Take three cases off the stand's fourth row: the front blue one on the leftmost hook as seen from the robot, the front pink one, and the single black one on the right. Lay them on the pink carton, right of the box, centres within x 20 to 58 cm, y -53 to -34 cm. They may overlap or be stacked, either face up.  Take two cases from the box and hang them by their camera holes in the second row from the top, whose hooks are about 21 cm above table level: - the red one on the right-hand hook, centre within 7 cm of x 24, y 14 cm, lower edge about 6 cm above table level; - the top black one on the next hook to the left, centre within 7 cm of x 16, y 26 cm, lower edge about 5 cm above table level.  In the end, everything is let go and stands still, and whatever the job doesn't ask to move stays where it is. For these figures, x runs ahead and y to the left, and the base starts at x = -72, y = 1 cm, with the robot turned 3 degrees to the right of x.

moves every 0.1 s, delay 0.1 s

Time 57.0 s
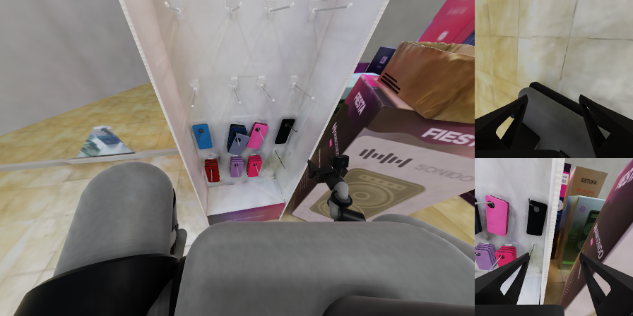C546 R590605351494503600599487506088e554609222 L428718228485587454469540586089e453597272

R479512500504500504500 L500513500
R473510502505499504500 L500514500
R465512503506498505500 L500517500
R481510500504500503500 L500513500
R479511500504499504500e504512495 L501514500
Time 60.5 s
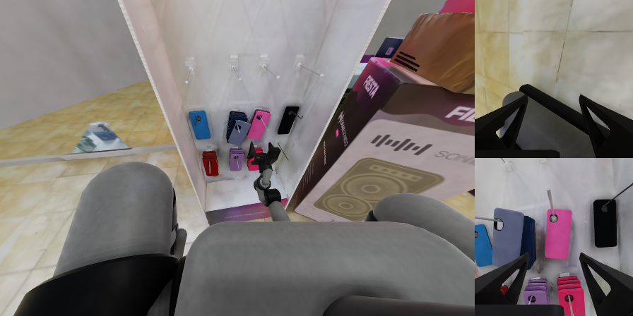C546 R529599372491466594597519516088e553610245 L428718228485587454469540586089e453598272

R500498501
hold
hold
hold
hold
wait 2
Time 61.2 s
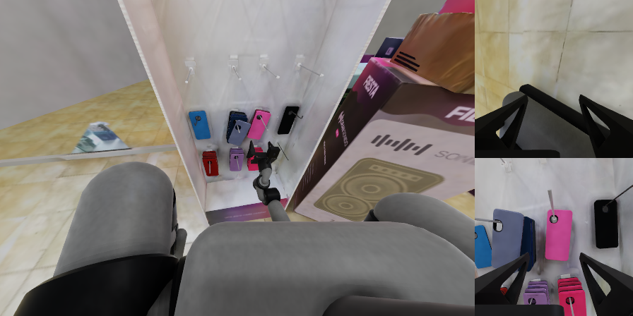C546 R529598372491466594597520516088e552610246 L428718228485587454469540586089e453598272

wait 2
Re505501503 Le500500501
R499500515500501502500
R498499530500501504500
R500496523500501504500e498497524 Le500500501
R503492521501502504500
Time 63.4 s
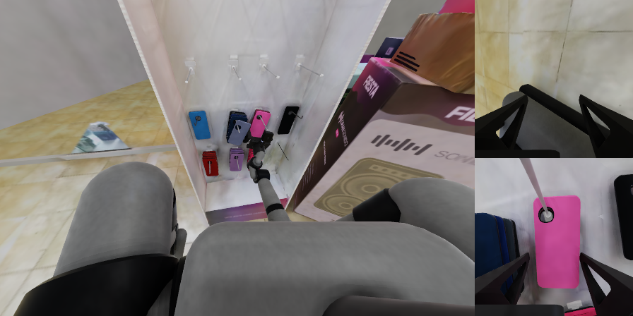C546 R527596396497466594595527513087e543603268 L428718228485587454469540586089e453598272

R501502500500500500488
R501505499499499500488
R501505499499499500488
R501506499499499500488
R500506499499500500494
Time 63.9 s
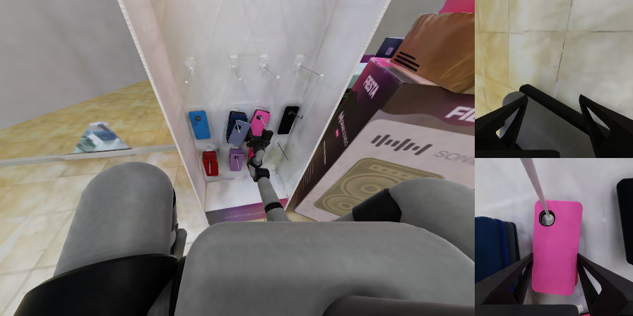C546 R526595397497465594595527513072e541603269 L428718228485587454469540586089e453598272

R500506499499500500494
R501505499499500500494
R501505499499499500504
R501505499
R501505499
R501505499
R501505499
R501505499
R501505499
R501505499
R501505499
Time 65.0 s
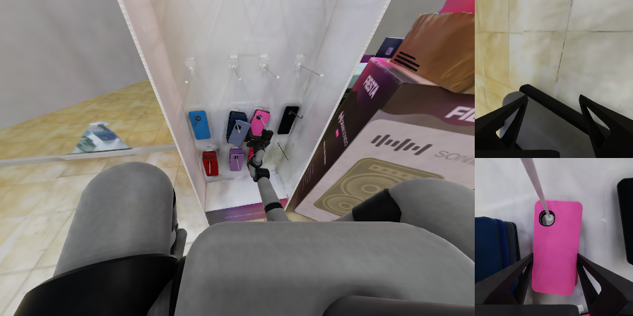C546 R526595397496465594595527514072e541603269 L428718228485587454469540586089e453598272

R501505499
R501505500
R501505500
R501503500
R501503500
R501503500
R501503500
R501503500
R501503500
R501503500
R500502500
hold
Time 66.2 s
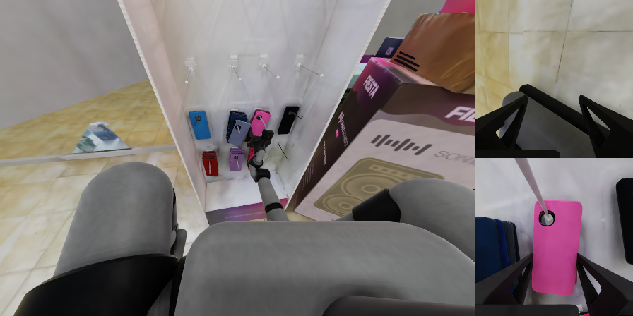C546 R527595397496465594595527514072e542603268 L428718228485587454469540586089e453598272

R502497498501498496500
R504492495502496492500
R506492490502497488500
R507491486502499486500
R506490478501500488500
R504491471501501491500
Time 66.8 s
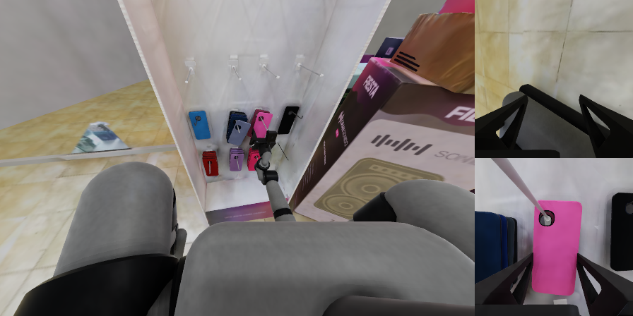C546 R531595392488467594598512516072e548606263 L428718228485587454469540586089e453598272

R500494480501501495500e509506482 Le500500501
R501497478
R502491470
R501493474
R501498475500501500500e497503474
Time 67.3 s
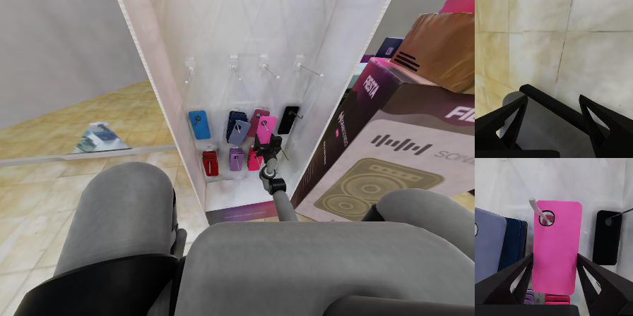C546 R534594379487468594599506516072e552609250 L428718228485587454469540586089e453598272

R501493469e498503469
R499493477e506502480 Le500500501
R498497489500500499500
R499492498e507501501 Le500500501
R499489485
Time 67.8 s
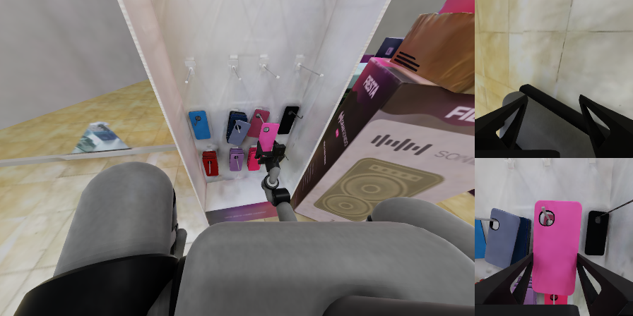C546 R535595370488470595599505514072e554610239 L428718228485587454469540586089e453598272

R501487471500500500500
R512490469499500498500
R522497474498501494500
R521497482499501494500e507497478
R520495485500500495500e506491481 L501494500
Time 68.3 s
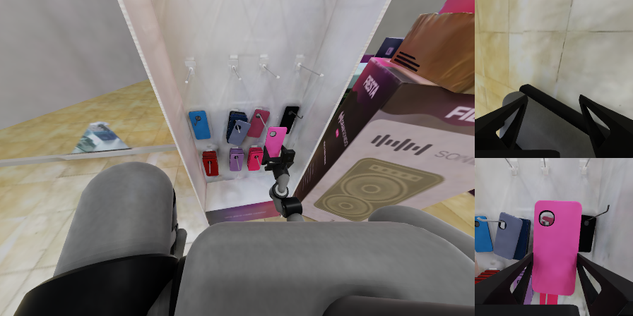C546 R541593358488473596599501513072e559609228 L428718228485587454469540586089e453597272

R527496487499501494500 L500488501
R533492486499502493500 L501484501
R517487490501500496500 L501487500
R517488491501500496500e518482492 L501486500
R525489490500500495500e522479491 L501485500
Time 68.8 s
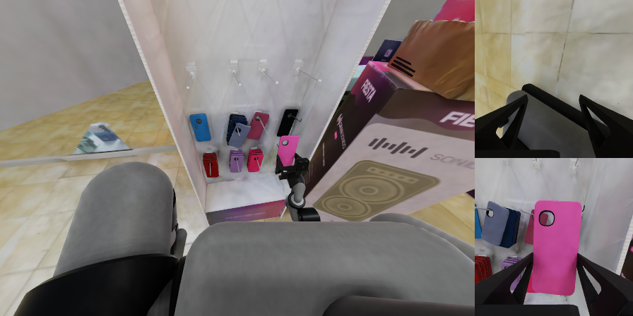C546 R555600352488479597599492510072e564607219 L428718228485587454469540586089e453597272

R533490489499502493500 L501482500
R518488492500501496500 L500487500
R517487492500500497500 L500486501
R525488491499501495500e519477492 L500485501
R532489490498502494500e522473491 L500482501
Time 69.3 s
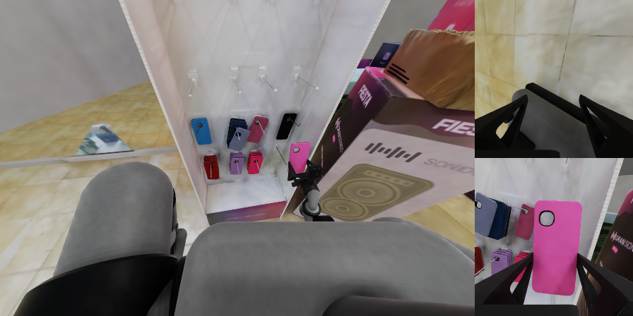C546 R569605347490484598598484508072e570605214 L428718227485587453469541586089e453598272

R518489494500501496500 L500487501
R519490494499501496500 L500487501
R525490492498501496500 L500485500
R533490491497501495500 L501482500
R517490494499500497500 L501486500
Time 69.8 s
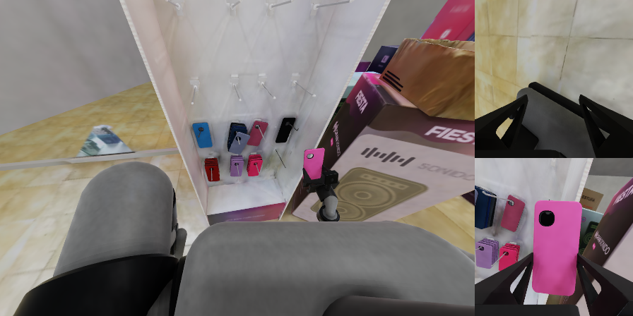C546 R585610342493491599597475505072e577601210 L428718228485587454469541586089e453598272

R518488495499500496500 L500486500
R524488493498501496500e509479496 L500485500
R532488492496502495500 L500483500
R516489495498500497500 L501487500
R518488495498500497500 L501487500
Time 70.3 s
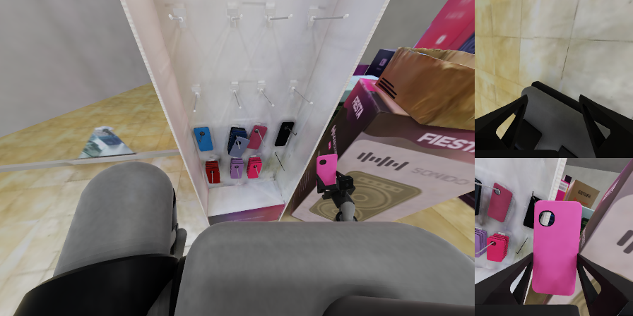C546 R599614338496497600595469503072e580598208 L428718228485587454469541586089e453597272

R524490492497500497500 L500486501
R532488490496502496500e495482498 L500482500
R516488495498500498500e491490500 L500486500
R518486494498501498500 L500487500
R525487491497501498500 L500486500
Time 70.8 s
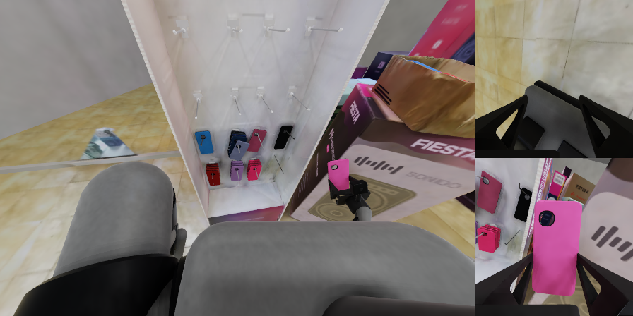C546 R611618334498504600593464504072e580597206 L428718228485587454469541586089e453597272

R531487488495503497500 L500483500
R516490493497501498500e488493503 L500486500
R516487493497500499500e484494505 L500486500
R524486490497502499500 L500485500
R531481488497503497500 L500483500
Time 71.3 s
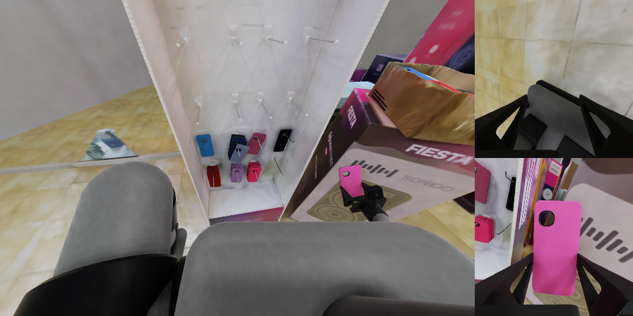C546 R625621326502513599592462503072e577598206 L428718228485587454469541586089e453598272

R516484495 L500487500
R516485494498501499500e488495509 L500487500
R521484489496501499500e485495511 L500485500
R530480486496504499500 L500483500
R517484494 L500487501
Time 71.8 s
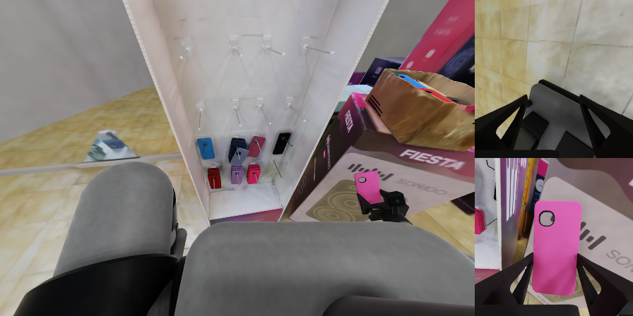C546 R638623319507521598592460502072e574600207 L428718228485587454469541586089e453598272

R514483494499501500500e492493511 L500487500
R519482490498501500500e491493514 L500485500
R527479485497503499500 L500482500
R516484493 L500487501
R514482494498501500500e496492513 L500487500
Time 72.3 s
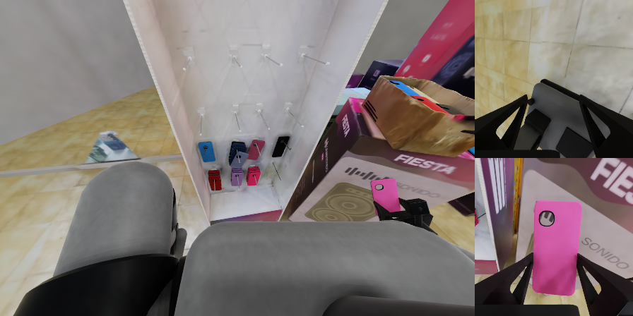C546 R650623310511527596591459500072e573601210 L428718228485587454469541586089e453597272

R518480490497502501500e494492516 L500485500
R525476485497504500500 L501482500
R515483493 L500487500
R514481494498501501500 L500487501
R517478491497501502500e502489515 L501485500
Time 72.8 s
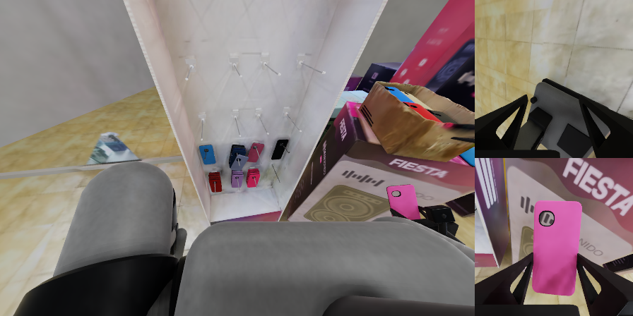C546 R659623302515533593592461499072e573602213 L428718228485587454469541586089e453597272

R524473487497503501500e503487518 L501483500
R514480497 L500487500
R512482496498501501500 L500487500
R518478491497502502500 L501485500
R524470489497503501500e512480512 L500482500
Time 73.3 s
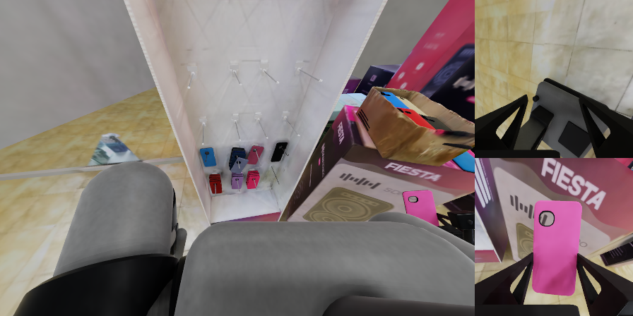C546 R669621294519539590593464496072e575602216 L428718228485587454469541586089e453597272

R514476498e507489515 L500486500
R513476502499501502500 L500487500
R518475498497502504500 L500486501
R524468495497502502500 L500483500
R515473501499500500500 L500487500
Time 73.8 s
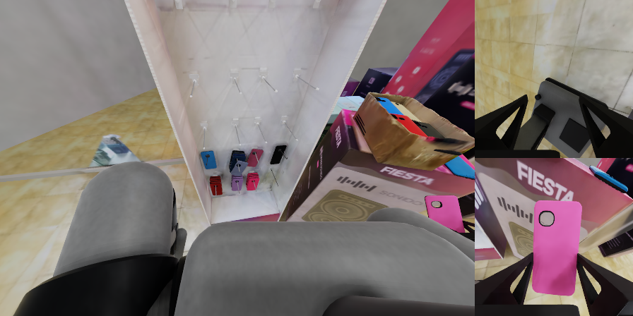C546 R679618288522544587595469493072e581600219 L428718228485587454469541586089e453598272

R513475506498501502500 L500487501
R517473507497502505500 L501485500
R523464508497502504500 L500482500
R515469510 L500486500
R513473515498500502500 L500487500
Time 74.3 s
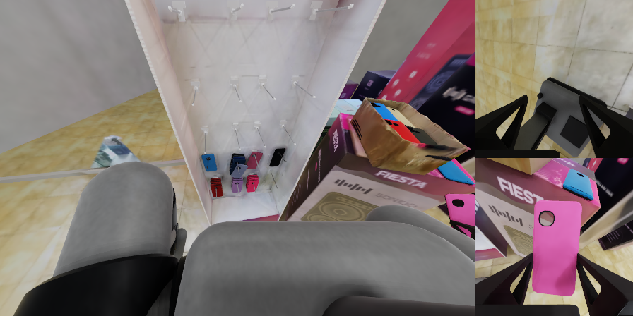C546 R689612288522550584596474490072e590596221 L428718228485587454469541586089e453597272

R516477518497502505500 L500486500
R520470523496502505500 L500482500
R512474522 L500487500
R510476525497500502500 L500487501
R512483527495502505500 L500485500
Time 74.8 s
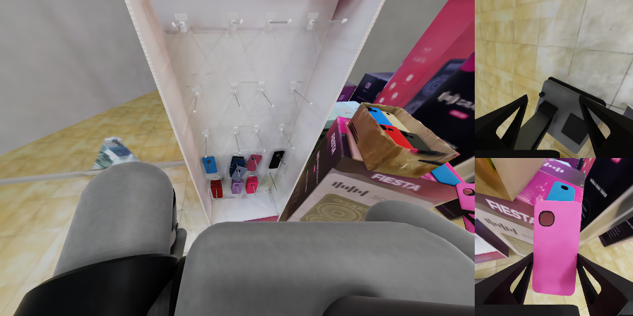C546 R697607293522555580597480487072e600591227 L428718228485587454469541586089e453597272

R515479534495503506500 L500482500
R512474528 L500487500
R510476529497501501500 L500493500
R510485531494503505500 L501497500
R511484537493504505500
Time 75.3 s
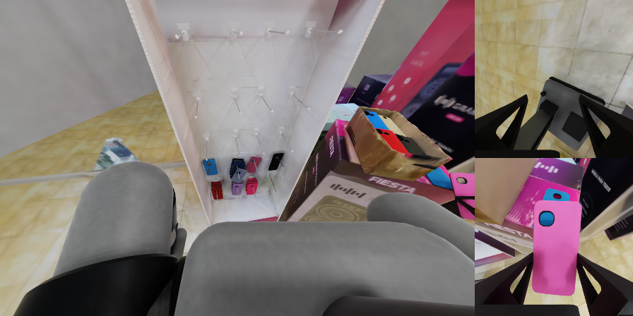C546 R703608306518566573598492483072e610583237 L428718228485587454469541586089e453597272

R510478530497502500500
R507479531497502501500
R505489531494504505500
R504488533493503504500
R507479528496502500500
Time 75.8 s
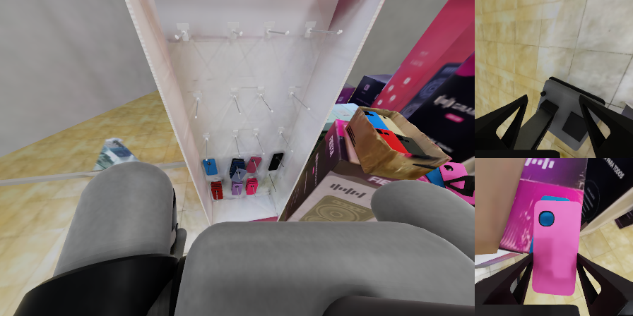C546 R705605318515574566598499478072e617573248 L428718228485587454469541586089e453597272

R504481524497502500500
R500490520496503501500
R498493517496502501500
R499492514497502501500
R501489513
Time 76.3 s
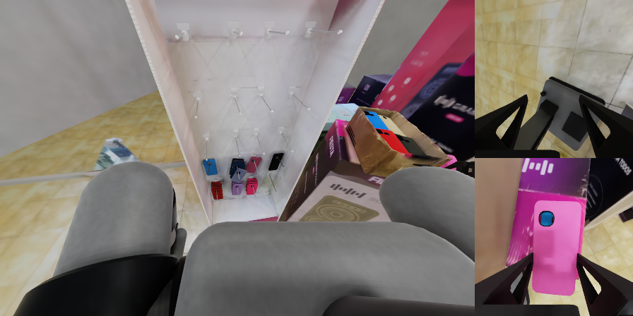C546 R705602327515579559597502474072e620564257 L428718228485587454469541586089e453597272

R501490512498501499500
R500493511497501500500
R500492511
R501490511498501499500
R501492508
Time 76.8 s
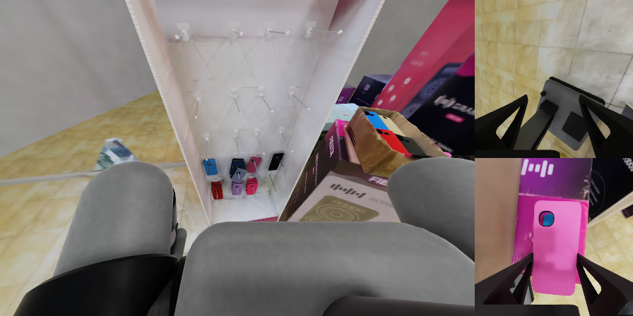C546 R705601331514582556596503472072e621558262 L428718228485587454469541586089e453597272

R501492506
R501494504
R501495503
R501495503
R501495503
R501495504
R501495504
R501494504
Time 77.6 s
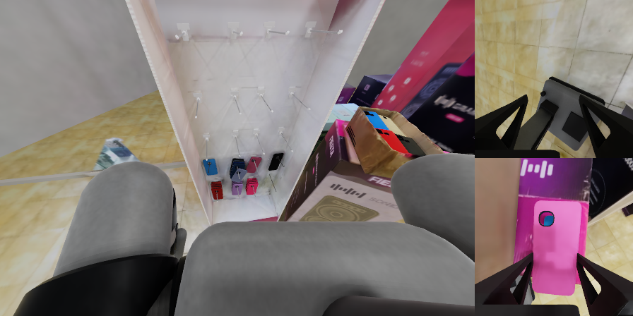C546 R705600332514582555596503471072e621556264 L428718228485587454469541586089e453597272

R500495504
R500495504
R501496503
R501496503
R501496503
R500495504
R500496504
R501496503
R501496503
R501495504
R500495504
R500495504
R501496503
R501496503
R501496503
R500495504
R500499504500498498500
R500502503499497499500
R500503503
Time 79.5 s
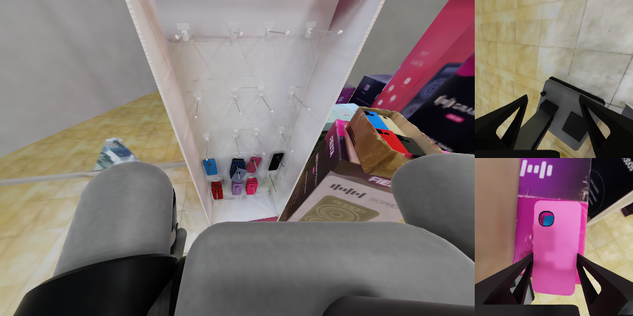C546 R705601332514582555596502472072e621556264 L428718228485587454469541586089e453597272

R499503503
R499501505500497499500
R499501505
R498503503
R498503505
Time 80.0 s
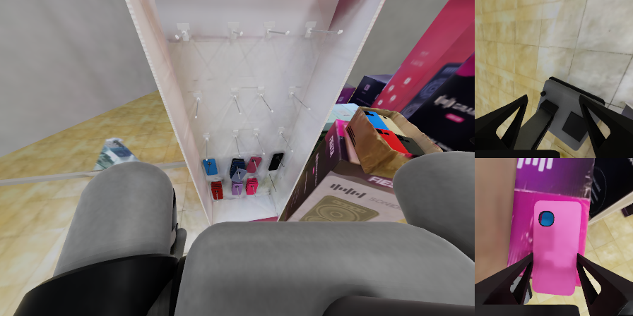C546 R706603331514583554596501473072e621555265 L428718228485587454469541586089e453597272

R498503505
R498505504
R499504505
R499503504
R499503504
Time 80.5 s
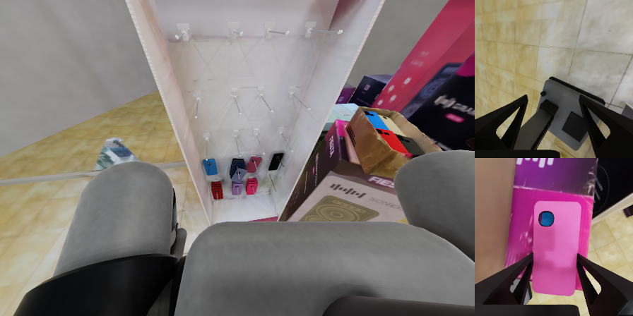C546 R705605331513583554596502474072e621556266 L428718228485587454469541586089e453597272

R499506504
R499507504
R498508502
R499509502
R499508502
